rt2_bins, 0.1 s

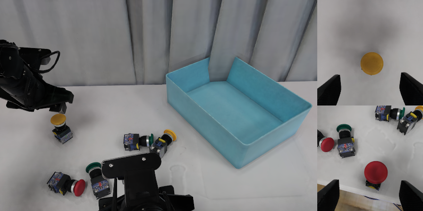R 253 29 126, 67 21 -71, 23 -97 -6, 67. L 489 241 136, 45 -5 -89, -12 -99 -1, 66. Camera -4 -12 576, 75 -1 -67, -2 -100 -1

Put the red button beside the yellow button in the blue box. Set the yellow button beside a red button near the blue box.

0 132 128 124 126 129 126 88 130 127 122 128 130 128 88
